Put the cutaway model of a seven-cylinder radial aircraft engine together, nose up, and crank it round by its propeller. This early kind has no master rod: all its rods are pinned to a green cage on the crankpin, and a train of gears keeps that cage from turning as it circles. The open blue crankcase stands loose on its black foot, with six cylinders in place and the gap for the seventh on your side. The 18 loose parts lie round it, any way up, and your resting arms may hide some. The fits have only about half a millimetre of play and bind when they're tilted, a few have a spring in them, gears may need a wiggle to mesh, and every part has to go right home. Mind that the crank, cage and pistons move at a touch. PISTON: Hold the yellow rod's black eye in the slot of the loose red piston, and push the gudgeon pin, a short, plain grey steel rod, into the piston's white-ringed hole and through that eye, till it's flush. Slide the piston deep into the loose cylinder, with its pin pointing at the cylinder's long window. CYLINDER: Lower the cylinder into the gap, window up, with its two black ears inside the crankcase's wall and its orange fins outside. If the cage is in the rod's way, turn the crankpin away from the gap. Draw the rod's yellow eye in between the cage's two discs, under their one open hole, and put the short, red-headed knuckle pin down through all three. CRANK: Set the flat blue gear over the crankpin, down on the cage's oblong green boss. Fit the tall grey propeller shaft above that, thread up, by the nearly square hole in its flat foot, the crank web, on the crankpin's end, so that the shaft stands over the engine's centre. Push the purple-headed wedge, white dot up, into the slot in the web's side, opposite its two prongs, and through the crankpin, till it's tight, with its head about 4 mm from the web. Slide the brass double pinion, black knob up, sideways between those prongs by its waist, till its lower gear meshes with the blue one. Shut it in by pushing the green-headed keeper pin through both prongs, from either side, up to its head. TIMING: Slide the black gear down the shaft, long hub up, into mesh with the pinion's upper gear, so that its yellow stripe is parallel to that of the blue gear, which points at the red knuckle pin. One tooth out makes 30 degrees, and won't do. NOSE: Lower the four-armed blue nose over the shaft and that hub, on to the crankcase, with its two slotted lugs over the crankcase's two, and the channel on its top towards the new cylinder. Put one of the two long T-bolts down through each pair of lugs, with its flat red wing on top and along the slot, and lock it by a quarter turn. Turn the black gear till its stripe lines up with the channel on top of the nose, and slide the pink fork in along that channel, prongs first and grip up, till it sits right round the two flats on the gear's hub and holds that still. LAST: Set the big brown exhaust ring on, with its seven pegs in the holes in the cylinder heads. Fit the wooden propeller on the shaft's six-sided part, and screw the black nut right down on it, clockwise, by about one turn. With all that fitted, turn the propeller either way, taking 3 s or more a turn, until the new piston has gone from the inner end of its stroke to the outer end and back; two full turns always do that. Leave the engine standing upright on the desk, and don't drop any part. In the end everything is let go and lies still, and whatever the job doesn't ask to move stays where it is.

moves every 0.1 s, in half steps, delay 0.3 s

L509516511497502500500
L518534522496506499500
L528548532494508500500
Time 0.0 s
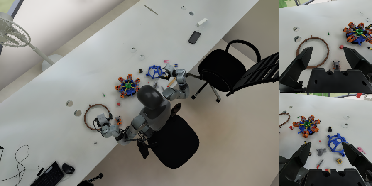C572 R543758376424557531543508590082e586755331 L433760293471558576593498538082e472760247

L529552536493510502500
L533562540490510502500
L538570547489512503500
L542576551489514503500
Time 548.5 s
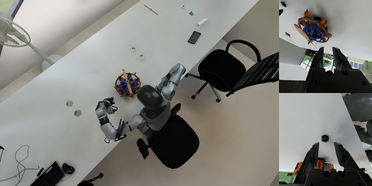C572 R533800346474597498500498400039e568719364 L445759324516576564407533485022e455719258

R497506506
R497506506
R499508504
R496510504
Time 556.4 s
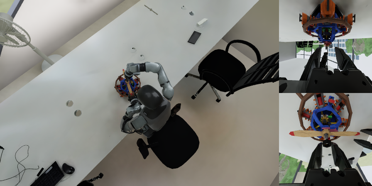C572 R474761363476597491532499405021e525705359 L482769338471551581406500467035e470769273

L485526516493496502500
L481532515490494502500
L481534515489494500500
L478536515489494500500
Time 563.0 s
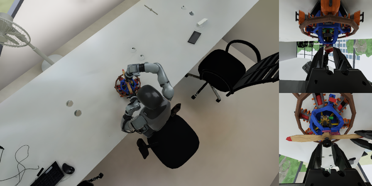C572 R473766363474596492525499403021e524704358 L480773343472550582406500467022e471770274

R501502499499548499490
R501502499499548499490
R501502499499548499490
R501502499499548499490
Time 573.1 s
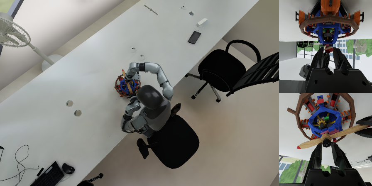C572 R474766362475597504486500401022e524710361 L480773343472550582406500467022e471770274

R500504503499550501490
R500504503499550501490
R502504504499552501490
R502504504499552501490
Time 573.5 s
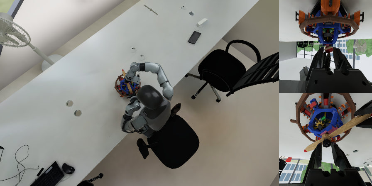C572 R474766362477597511460501408022e525711361 L480773343472550582406500467022e471770274

R502504504499552501490
R502504504499552501490
R502504504499552501490
R502504504499552501490
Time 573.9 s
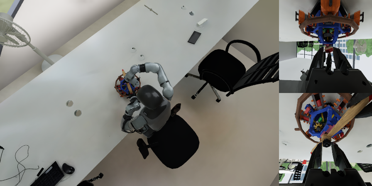C572 R473767362480596517436501423022e525711362 L480773343472550582406500467022e471770274

R502504504499552501490
R503504506500552503490
R503504506500552503490
R503504506499552501490
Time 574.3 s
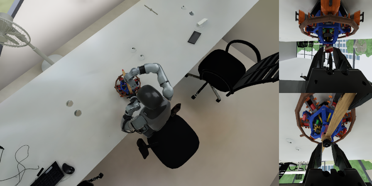C572 R473767362485596522417500444022e524711361 L480773343472550582406500467022e471770274

R503504506497552503490
R503504506497552503490
R503504506497552503490
R503504506499552501490
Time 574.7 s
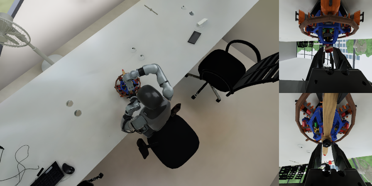C572 R473767362492596526405500469022e522711360 L480773343472550582406500467022e471770274

R503504506497550503490
R503504506497550503490e480492481
R503504506499534501514e487490485
R503504506500518500509
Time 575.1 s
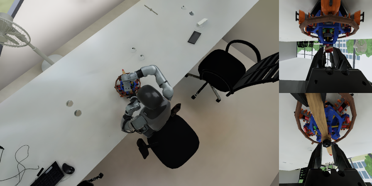C572 R473767362499596527400499497022e519712358 L480773343472550582406500467022e471770274

R503504506499506501507
hold
hold
hold
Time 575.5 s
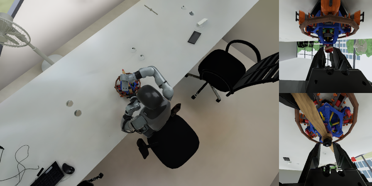C572 R474767364503596528401500511030e517711356 L481773343472550582405500467022e471770274

R500500497497500500508
R500500497499500501508
R499498499500500500505
hold
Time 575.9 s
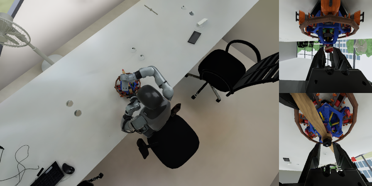C572 R474768364502596528401499512033e517711356 L481773343472550582405500467022e471770274

hold
hold
R499498499500484500500
R499498499500468500500
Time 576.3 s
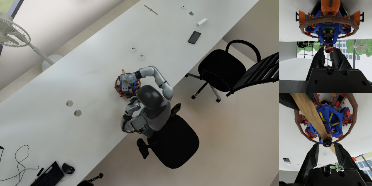C572 R474768364502596527401499512037e518711356 L481773343472550582405500467022e471770274

R500500497500456500500
R499500499501452499500
R501502499503452497500
R503502500503450497500
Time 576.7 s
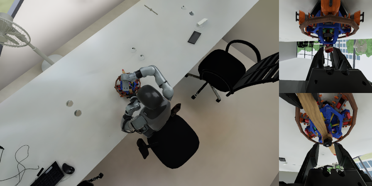C572 R474767363498596526400499499037e519710357 L481773343472551582405500467022e471770274

R503504500503450497500
R501504499501450496500
R503506497501452496500
R503504503500454497500
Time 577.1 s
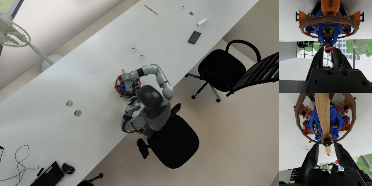C572 R474767363491596526404499471037e522709359 L481773343472551582405500467022e471770274

R503504503501454499500
R503504503501452499500
R504504501501452499500
R506504503500452497500
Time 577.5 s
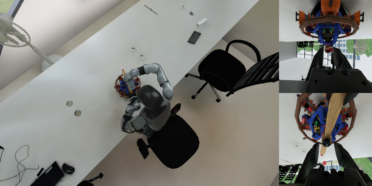C572 R473767363485596522416499445037e524709361 L481773343472551582405500467022e471770274

R504504501501454496500
R504504501501454496500
R504502501500454497500
R503502500500452497500
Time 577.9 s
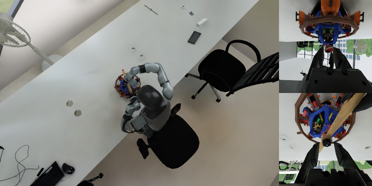C572 R473767363479596517435500424037e525709361 L481773343472551582405500467022e471770274

R503504500500452497500
R504504501500452497500
R506504503500454497500
R504502504503454497500
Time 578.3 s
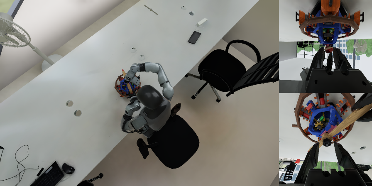C572 R473767363475596510459499409037e525709361 L481773343472551582405500467022e471770274

R503502503503454497500
R504502504503452497500
R504504504503452497500
R504504504503452497500
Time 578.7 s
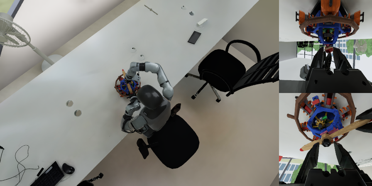C572 R473767362474596503486499401037e524710361 L481773343472551582405500467022e471770274

R502502507504454498500
R502500507504452498500
R502500507504452498500
R502502507504454498500
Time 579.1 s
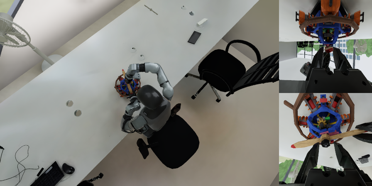C572 R474767362475597494513498401037e524709361 L481773343472551582406500467022e471770274

R503502508504470498500
R503500506506484500500
R503500506503494500500
R502500504
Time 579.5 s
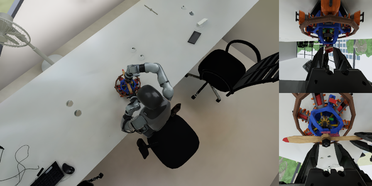C572 R473767362477597488537498407037e525708360 L481773343472551582406500467022e471770274

R502500504
R502500504
hold
hold
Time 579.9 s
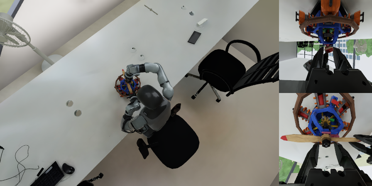C572 R474767362477597488540498408037e525708360 L481773343472551582406500467022e471770274

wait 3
R499498501501508501500
R499498501501516501500
R499498499497514500463
R500498494497508500462
R499500499500504500476
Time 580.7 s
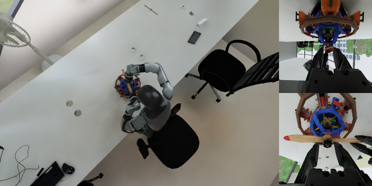C572 R474767364477597492536501407037e525708360 L481773343472551582406500467022e471770274

R499500501500502500480
R499500501500500500480
R499500501500500500480
hold
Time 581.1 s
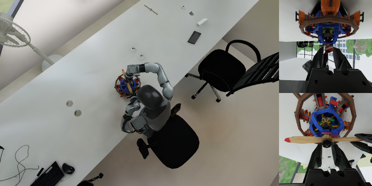C572 R474767363477597491534499406021e525708360 L480773343472550582406500467022e471770274

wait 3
R499500501501516501490
R499500501500532503490
R499500501499544501490
R499500499499548501490
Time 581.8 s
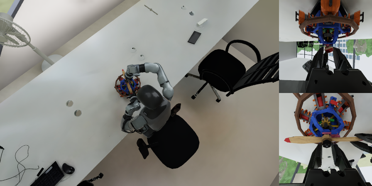C572 R474767363477597491532499405021e524708360 L480773343472550582406500467022e471770274

R499500501499548501490
R499500501499548501490
R499500501500548503490
R499500501500548503490
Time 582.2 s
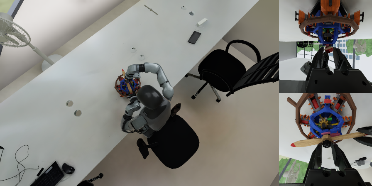C572 R474767363475597498507500400021e524709360 L480773343472550582406500467022e471770274

R499500501499550504490
R499500501497550503490
R499500501497552503490
R500500503497552503490
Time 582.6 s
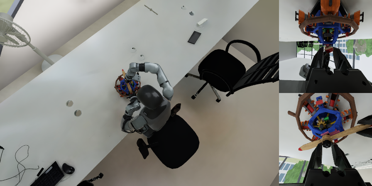C572 R474768363476597506480501402021e524710361 L480773343472550582406500467022e471770274

R499500504497552503490
R499500504499552504490
R499500504500552503490
R499500504499552504490
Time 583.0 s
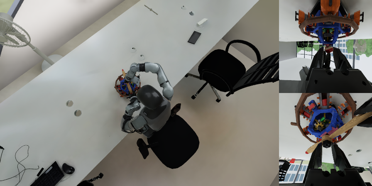C572 R474768362478597512454501411021e525711361 L480773343472550582406500467022e471770274

R499500504497554503490
R500500506497554503490
R500500506497554503490
R500500506500552503490e496512502
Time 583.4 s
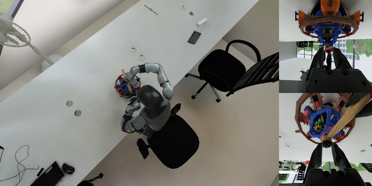C572 R474768362481597518432501427021e525711362 L480773343471550582406500467022e471770274

R500500506500554503490e494512500
R499498507499554504490
R500498506499554504490
R502500507499554504490
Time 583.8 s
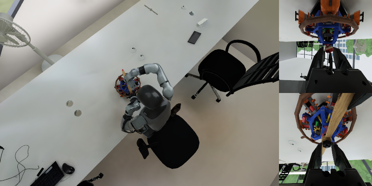C572 R474768362487596523414501448021e524711361 L480773343471550582406500467022e471770274

R502500507499552504490
R502500507499552504490
R502500507499552504490
R499500507497552503490e481490482
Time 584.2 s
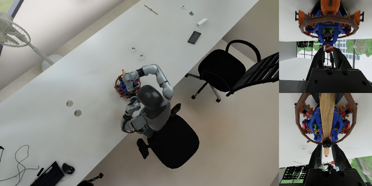C572 R474768362494596527403501475021e521713360 L480773343472550582406500467022e471770274

R499498507497552503490e480488481
R502500507499550504490
R502500507499534504514
R502500507499518504510
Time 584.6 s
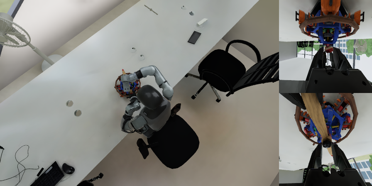C572 R473768362502596527400501503021e518713357 L480773343472550582405500467022e471770274

R502500507499508501508
hold
hold
R501502496
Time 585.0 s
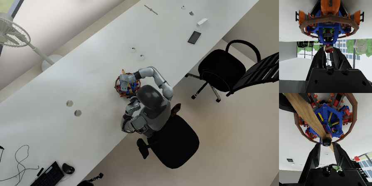C572 R474768364504596528402499518030e516712356 L481773343472550582405500467022e471770274

R501502496497500500508
R500502497497500500508
R500500497500498500505
hold
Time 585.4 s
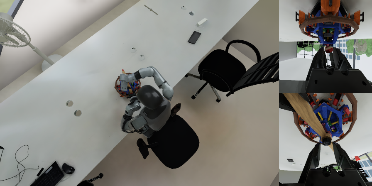C572 R474768364504596527402499518033e516712356 L481773343472550582405500467022e471770274

hold
hold
R500500500500486500500
R500498500500470500500
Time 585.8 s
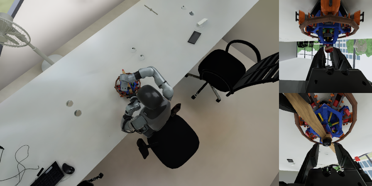C572 R474768363504596527402499518037e517712356 L481773343472550582405500467022e471770274

R501500499500456497500
R499500499501452499500
R499502499503450497500e516484507
R501504499503450497500e516486507
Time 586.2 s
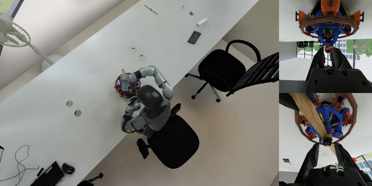C572 R474768363500597526400499505037e518711357 L481773343472550582406500467022e471770274

R503504497503450497500
R503504497500452497500
R501502499501452499500
R500502500503452497500
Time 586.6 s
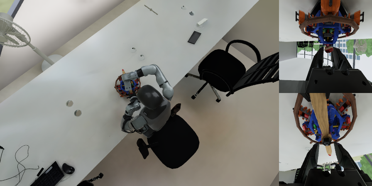C572 R474768363493596526403499477037e521709359 L481773343472550582406500467022e471770274

R501502501503452497500
R501502501501452496500
R503502503500452497500
R503504503500452497500
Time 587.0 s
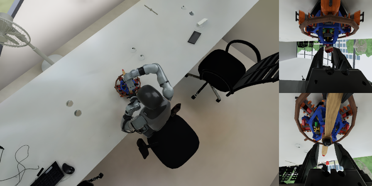C572 R473767363486596523413499451037e524709360 L481773343472550582406500467022e471770274

R503504503501452499500
R501502501503452497500
R501502501501454499500
R501502501500454497500e499512504
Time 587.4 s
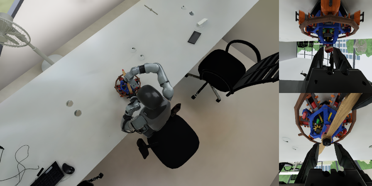C572 R473768363480596518431499428037e525709361 L481773343472550582406500467022e471770274

R503502500500454497500
R501500501501452499500
R500500500503452497500
R501502501503452497500
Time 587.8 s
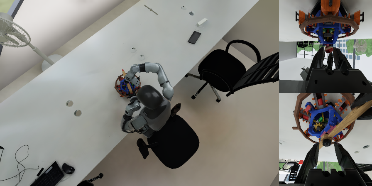C572 R473768363477597512453499412037e525709361 L481773343472550582406500467022e471770274

R503502503503454497500
R504502504503454497500
R503504506503454497500
R503504503503452497500
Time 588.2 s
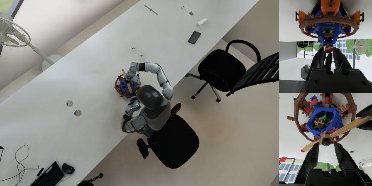C572 R473767362474596504480499402037e524710361 L481773343472550582406500467022e471770274

R503504503504452498500
R502502504504452498500
R502500507506454500500
R502500507506454500500
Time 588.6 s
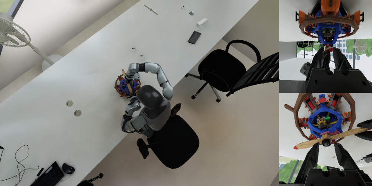C572 R473768362474597496507497400037e524710361 L480773343472550582406500467022e471770274

R502500507504468498500
R500500506504484498500
R499500504504496498500
R497500503
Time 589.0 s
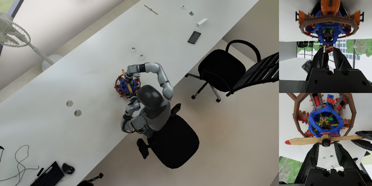C572 R474768362476596490531498405037e525709361 L480773343472550582406500467022e471770274

R499498504
R499498504
R499500504
hold
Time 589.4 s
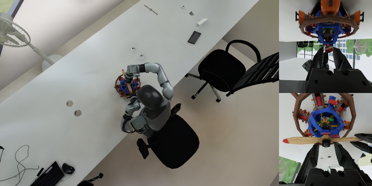C572 R474768362477597490533498406037e525709361 L480773343472550582406500467022e471770274

hold
hold
hold
R500500500500500500462
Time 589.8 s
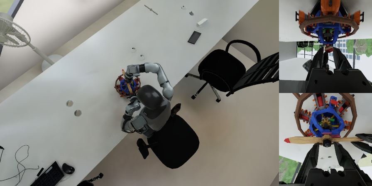C572 R474768363477597491533499406037e525709361 L480773343472550582406500467022e471770274

R500500500500500500462
R500500500500500500476
R500500500500500500480
R500500500500500500480
R500498500500500500480
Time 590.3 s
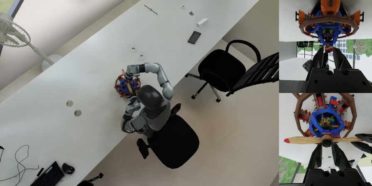C572 R474768363477597491533499406021e524709361 L480773343472550582406500467022e471770274

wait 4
R500500500500516500490
R499502501500530503490
R499502499499544501490
R500502500499548501490
R501502501499550501490
R500502500499548501490
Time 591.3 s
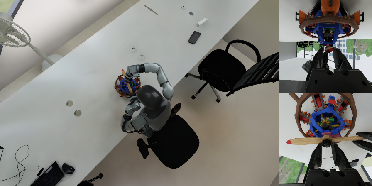C572 R473768363475597495520500402021e524709361 L480773343472550582406500467022e471770274

R500502500499548501490
R500502500499550501490
R500502500497550503490
R500502500497552503490
